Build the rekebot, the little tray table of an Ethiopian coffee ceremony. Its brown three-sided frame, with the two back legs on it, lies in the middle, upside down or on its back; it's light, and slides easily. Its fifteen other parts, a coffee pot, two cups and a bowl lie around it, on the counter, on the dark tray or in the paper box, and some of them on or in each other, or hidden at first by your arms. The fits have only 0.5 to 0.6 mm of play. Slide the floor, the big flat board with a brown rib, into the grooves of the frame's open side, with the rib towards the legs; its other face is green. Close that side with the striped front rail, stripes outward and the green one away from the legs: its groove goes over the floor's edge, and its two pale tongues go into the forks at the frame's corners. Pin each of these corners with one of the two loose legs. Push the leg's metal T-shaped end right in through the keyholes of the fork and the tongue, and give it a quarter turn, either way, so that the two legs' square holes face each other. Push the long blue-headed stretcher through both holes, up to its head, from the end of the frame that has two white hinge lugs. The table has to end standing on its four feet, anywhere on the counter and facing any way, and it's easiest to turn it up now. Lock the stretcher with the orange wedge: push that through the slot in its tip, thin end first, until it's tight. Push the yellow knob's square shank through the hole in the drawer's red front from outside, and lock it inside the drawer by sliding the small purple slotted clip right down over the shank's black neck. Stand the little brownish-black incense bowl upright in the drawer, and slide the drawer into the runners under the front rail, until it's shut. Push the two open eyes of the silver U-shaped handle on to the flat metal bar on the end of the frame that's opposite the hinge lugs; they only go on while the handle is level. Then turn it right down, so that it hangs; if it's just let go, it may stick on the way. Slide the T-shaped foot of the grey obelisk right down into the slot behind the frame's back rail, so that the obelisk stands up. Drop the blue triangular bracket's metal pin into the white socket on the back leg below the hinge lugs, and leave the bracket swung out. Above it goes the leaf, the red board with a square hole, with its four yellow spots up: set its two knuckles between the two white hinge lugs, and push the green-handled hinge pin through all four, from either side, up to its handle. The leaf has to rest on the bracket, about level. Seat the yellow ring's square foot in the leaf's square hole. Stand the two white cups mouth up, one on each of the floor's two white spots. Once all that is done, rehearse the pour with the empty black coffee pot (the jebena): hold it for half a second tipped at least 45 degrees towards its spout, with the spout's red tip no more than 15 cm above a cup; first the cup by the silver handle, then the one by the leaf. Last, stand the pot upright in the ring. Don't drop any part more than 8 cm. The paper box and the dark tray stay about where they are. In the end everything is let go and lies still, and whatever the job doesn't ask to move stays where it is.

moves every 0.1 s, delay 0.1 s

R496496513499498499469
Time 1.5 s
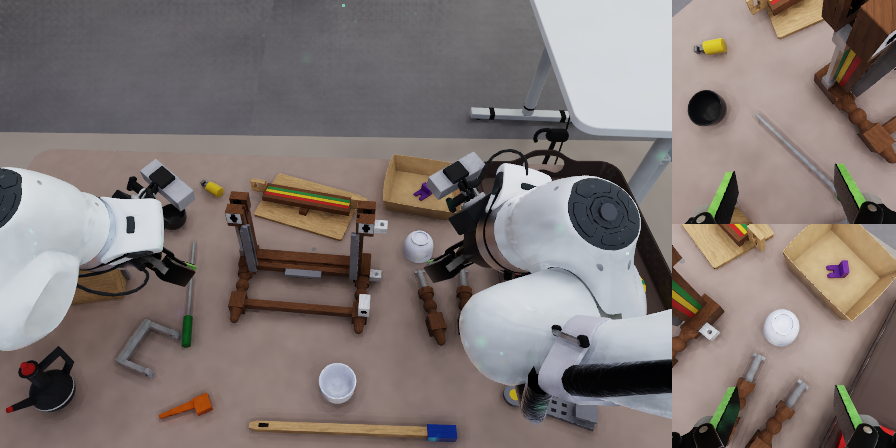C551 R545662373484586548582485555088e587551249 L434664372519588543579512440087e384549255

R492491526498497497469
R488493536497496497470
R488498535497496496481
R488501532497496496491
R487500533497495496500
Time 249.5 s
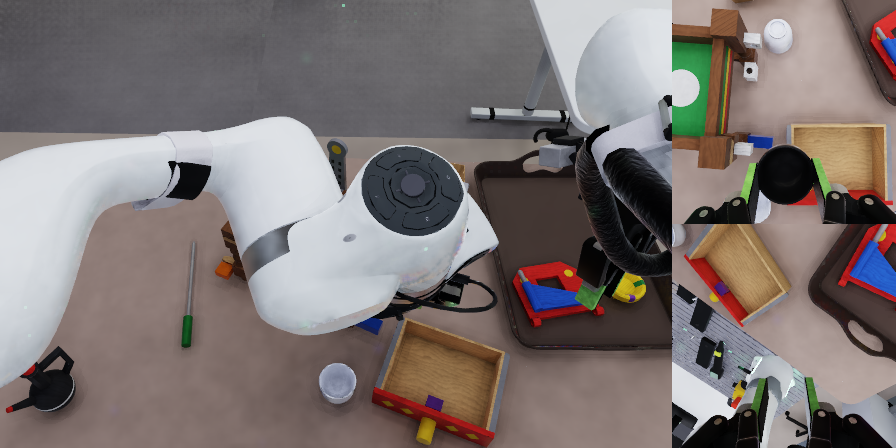C551 R577630334490596473581524553038e557559236 L520645342510594532595501468051e411555268

R508495500506503497500 L517516492501501499490
R506502501505503498500 L513512494
R510506504506504498500 L514515493501501499490
R513507504508505497500 L519526489501502500490
R506504501506503498500 L515518494
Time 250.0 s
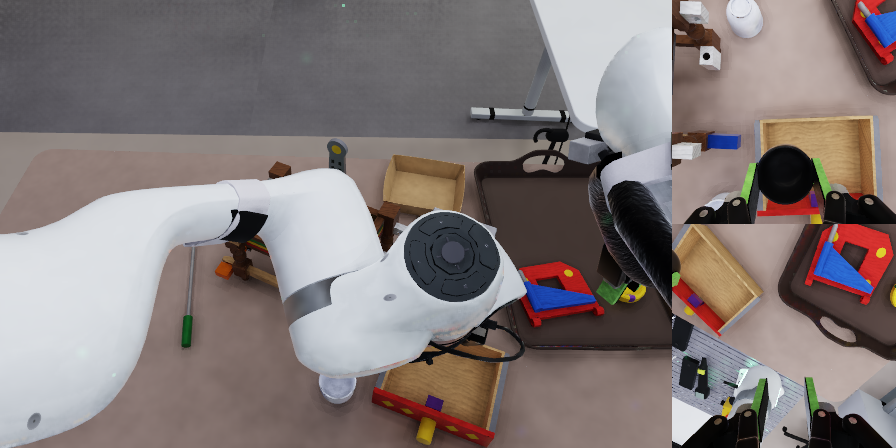C551 R584630335495599485587512548038e553562231 L529657336511594531594500465051e419558268

L511512496
L509510497
R499499501 L511517494500501499490
L511515496
L506504499
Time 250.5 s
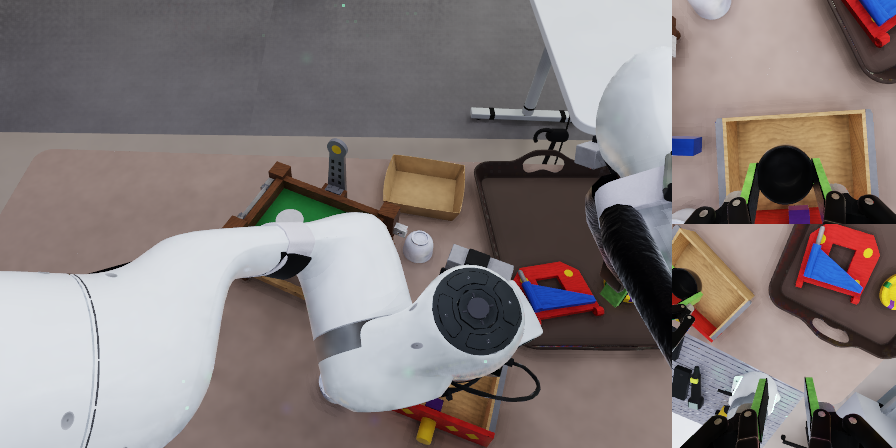C551 R585631336496599489588509547038e551564228 L535668332512594531593500464051e426562268

L503502500
L503504499
L503506499
L504504499
L503502500
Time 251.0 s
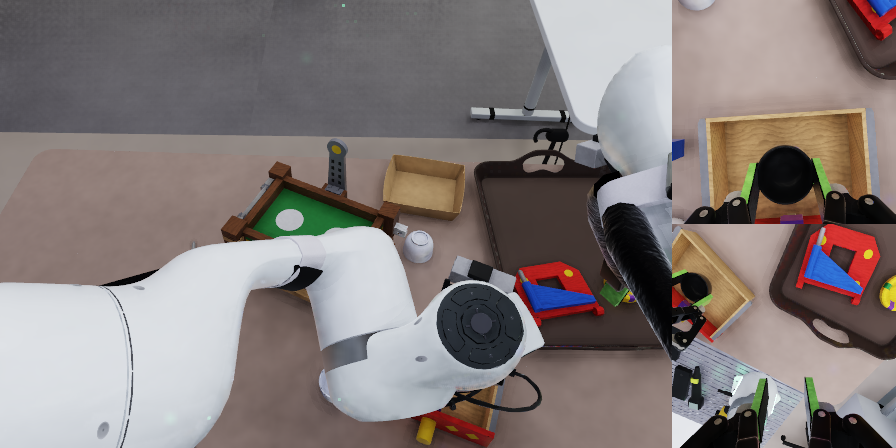C551 R585631336495599489588509547038e551564228 L537672331512594531593500463051e429564268

L503503500501501500490
L503504500
L502501500
L501497502
L501495502
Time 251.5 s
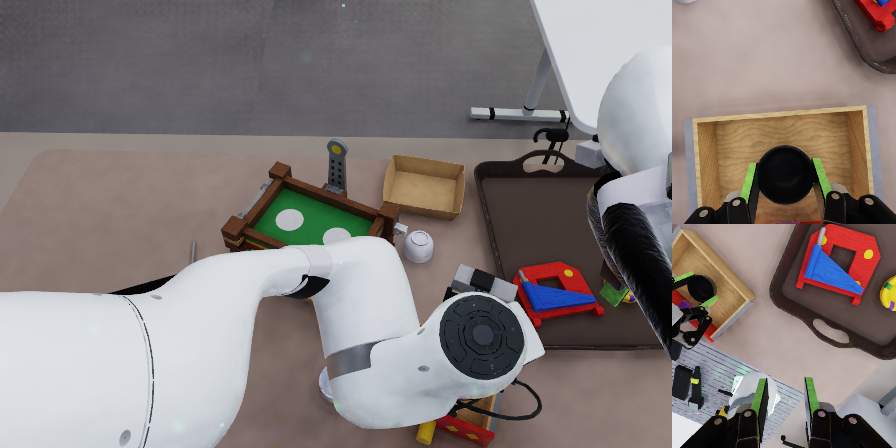C551 R584631336495599489588509547038e551564228 L538675331512594531593500462051e430565268

L500495502
L500496501
L500496501
L500497501
L499498501
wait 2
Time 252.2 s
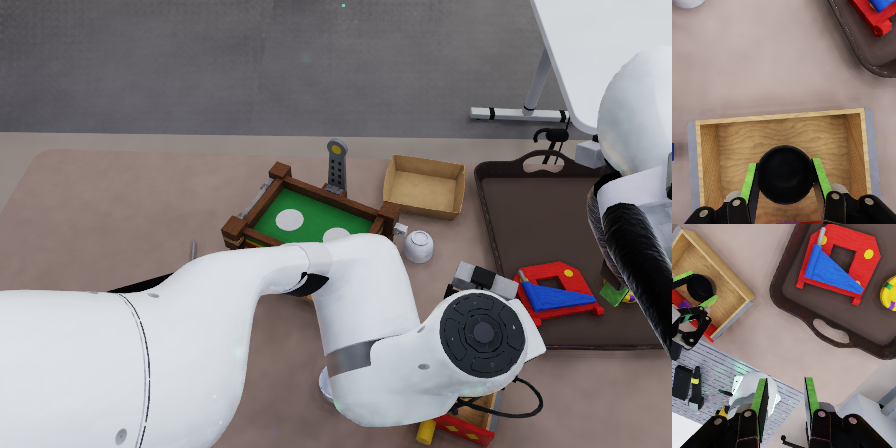C551 R584631336495599489588509547038e551564228 L538674331513594532593500462051e430565268

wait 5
L500503500501500499490
L500506500502500499490
L500509500502499498490
L501507501
L501506502
L501506501
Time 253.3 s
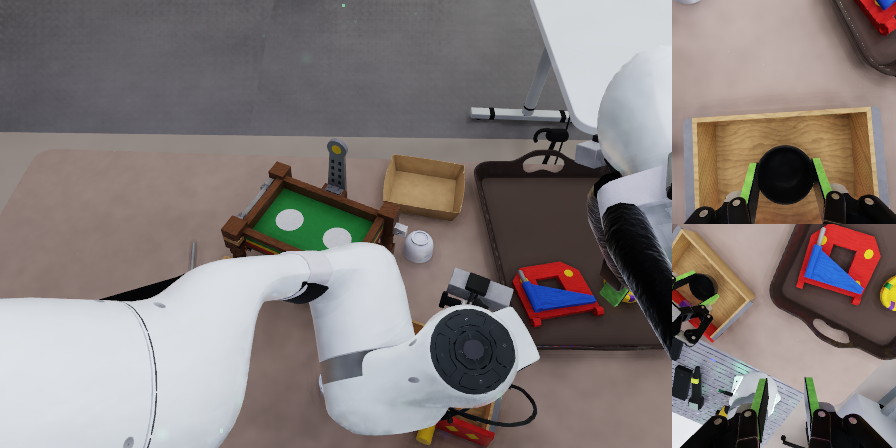C551 R584631336495599489588509547038e551564228 L538677331514593534593499463051e431565268

L502504501
L502502501
hold
hold
hold
L501500500501500500516
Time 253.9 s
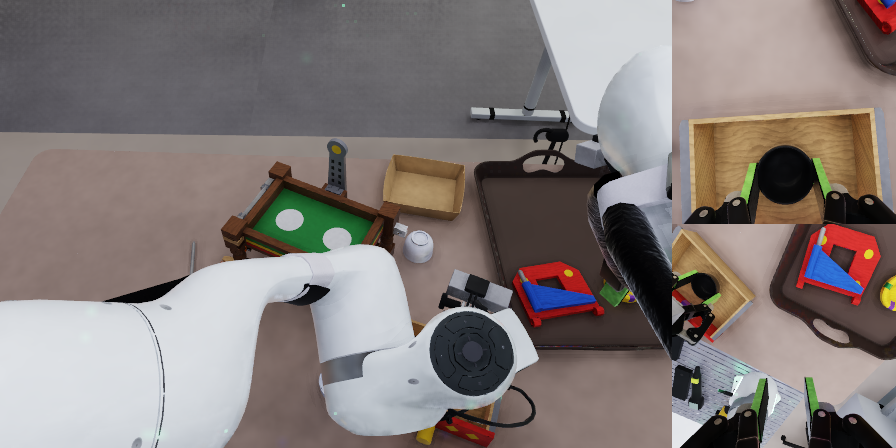C551 R584631336495599489588509547038e551564228 L538678332514593534593499463051e431566268

L500500500501500500516
L500500500500500500516
L500500500500500500511
hold
hold
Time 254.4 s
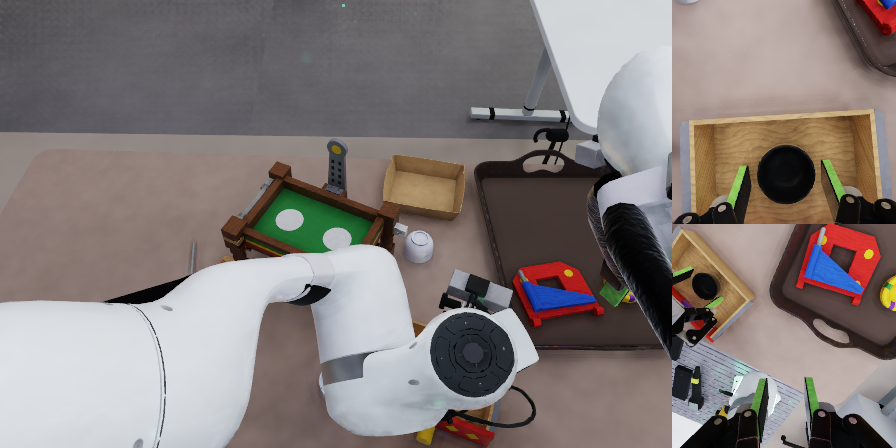C551 R584631336495599489588509547038e551564228 L538678332514593534593500464067e431566268

hold
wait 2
L498491497
L497482493
L488474487496503503460
L481474485492507506460
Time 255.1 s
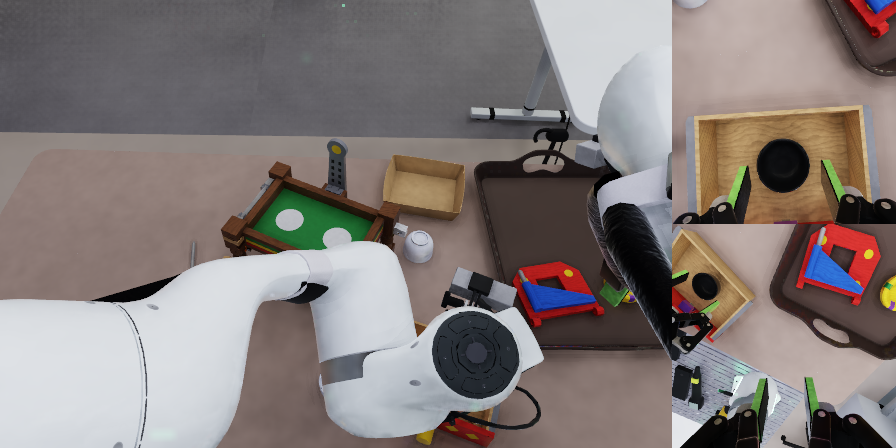C551 R584631336495599489588509547038e551564228 L537673330514593534593500462065e429564267

L476483485488509507463
L476490486487510507473
L486499490491506504483
L497499496498520504492
L502501498502537506500
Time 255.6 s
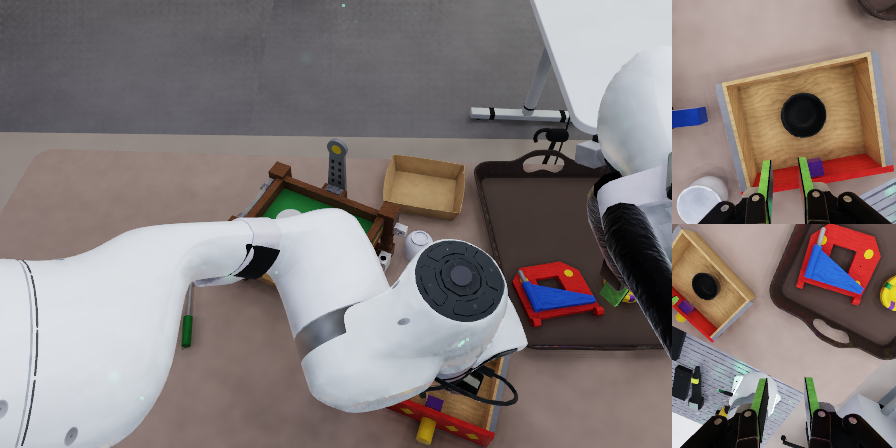C551 R584631336495599489588509547038e551564228 L528666325507598518584504446027e421559268

L501501498502541507500
L499500502503541507500
L500499500503541507500
L499499498503541507500
L499499499502541508500
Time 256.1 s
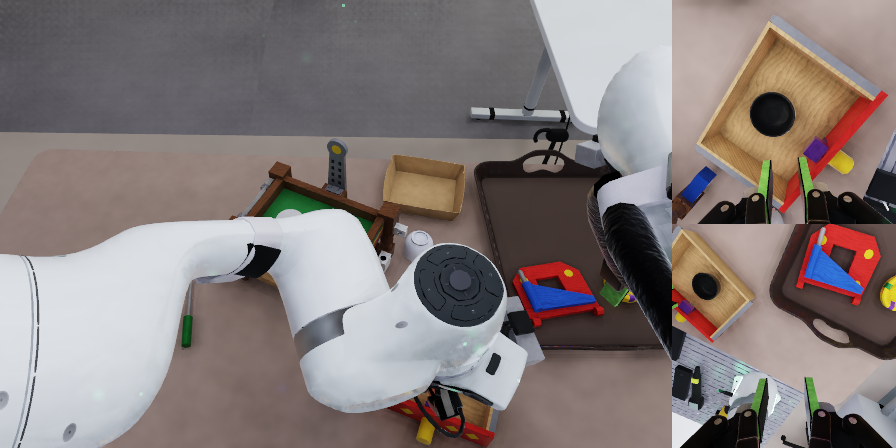C551 R584631336495599489588509547038e551564228 L529667324507598518513517402027e420559269

L499500500502541507500
L492497496496527506500
L486496492492511504500
L485494490491506504500
L491495493494505502500
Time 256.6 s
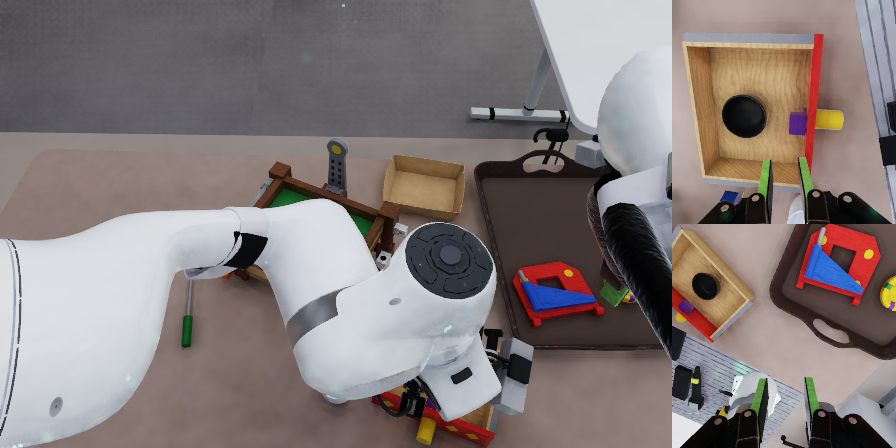C551 R584631336495599489588509547038e551564228 L524666323504599511471511405027e418558270

L494502494496504502500
L495504495496503501500
L495506495496502501500
L496505496497502501500
L495505496497502501500
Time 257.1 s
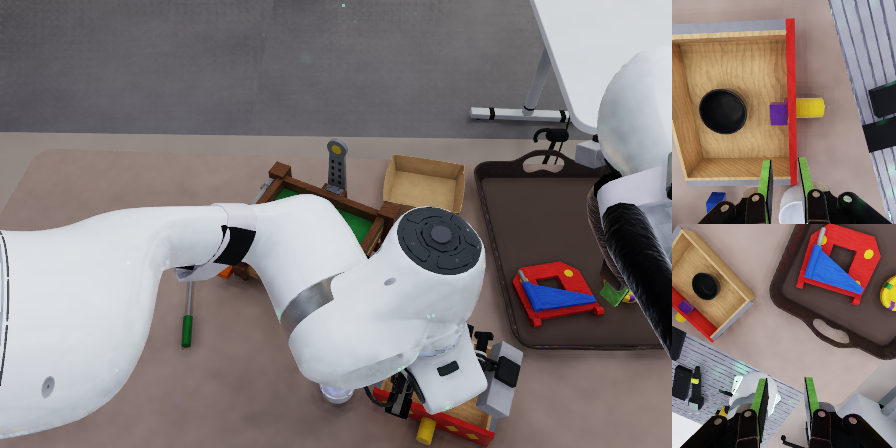C551 R584631336495599489588509547038e551564228 L521667321502600504465504406027e417558270

L496504495496503501500
L496503497497502500500
L499501498
L501500497
hold
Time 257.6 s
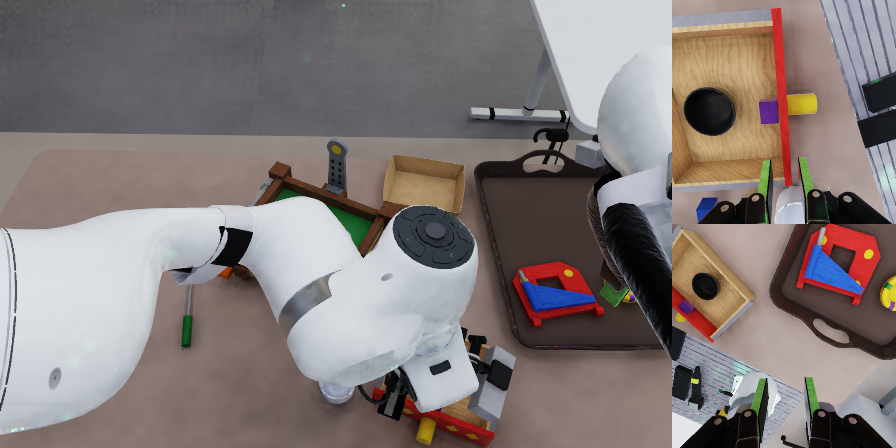C551 R584631336495599489588509547038e551564228 L519669320500600500463500407027e418558271

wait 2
L499507499
L499513499
L500516499
L501511499
L501507500
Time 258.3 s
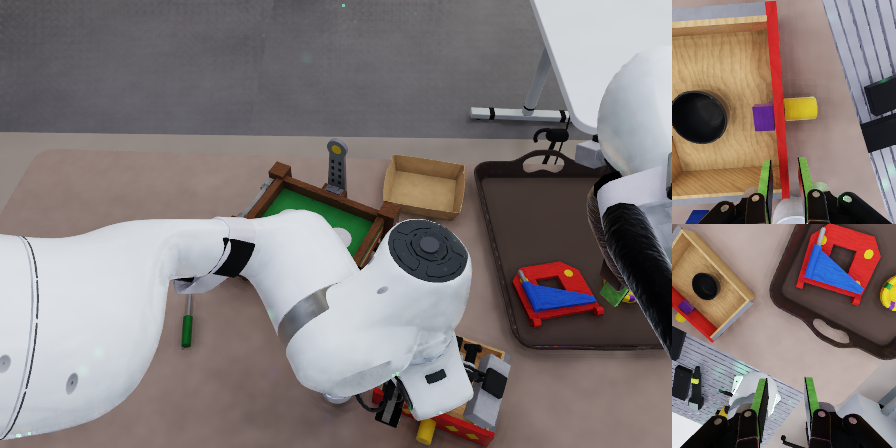C551 R584631336495599489588509547038e551564228 L519673319501600500463500407027e419559271

L500506500
L501508500
L501508500
L501508500
L500505500
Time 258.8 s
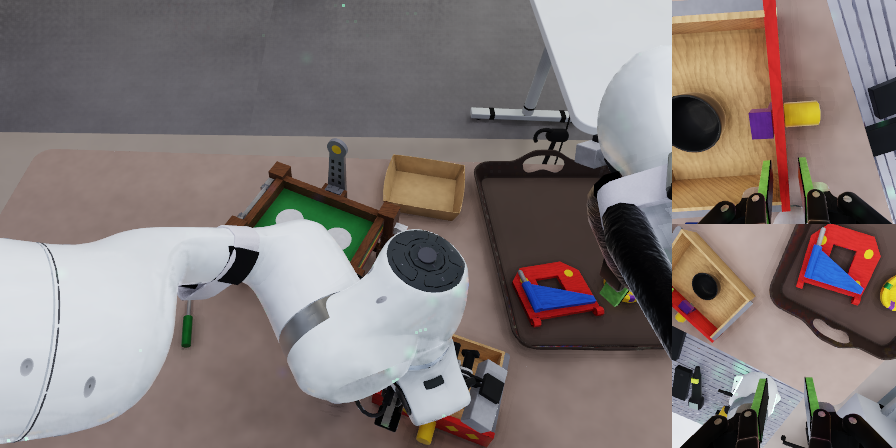C551 R584631336495599489588509547038e551564228 L519677319501600500463500407027e420559272

L500503500500500500472
L501500500500500500472
L501500500500500500475
L501500500500500500485
L500500500500500500490
